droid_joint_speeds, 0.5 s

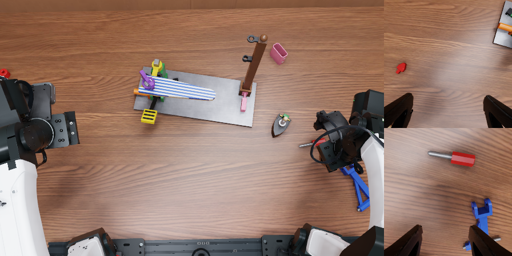R joints -17 77 56 -65 2 -37, 218 -329 112, 5 -7 -100, 32 -95 8, 48. L joints 18 69 72 -65 5 11, 270 322 233, 45 5 -89, 10 -99 0, 69. Camera 27 32 912, 33 -1 -95, -2 -100 0

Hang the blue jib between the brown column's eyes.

[-0.24, 0.39, 0.19, -0.02, 0.16, -0.42, 0.48, 0.00, 0.00, 0.00, 0.00, 0.00, 0.00, 0.25]
